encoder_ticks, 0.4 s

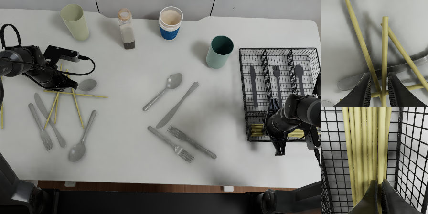R joints -10 98 -32 -3 28 81, 213 -341 24, -1 0 -100, -100 -1 1, 3. L joints 3 116 -59 -5 31 21, 354 313 24, 10 -2 -99, -25 -97 -1, 18. Camera -1 -1 845, 33 -1 -94, 1 -100 2
1935,3167,1685,2011,2367,2970,3,2085,3364,1377,1986,2401,2285,18

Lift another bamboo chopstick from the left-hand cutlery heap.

1935,3172,1685,2012,2356,2970,14,2085,3362,1384,1973,2392,2297,0
